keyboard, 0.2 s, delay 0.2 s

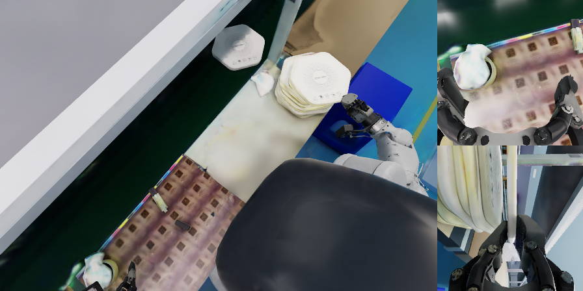R 500 860 472, -68 0 74, 0 -100 0, 10. L -319 811 -155, -46 59 66, 82 -2 58, 120. Camera 967, 0 95 30, 100 0 0

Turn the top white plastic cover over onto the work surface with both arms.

R> a1 f2 w2 x10
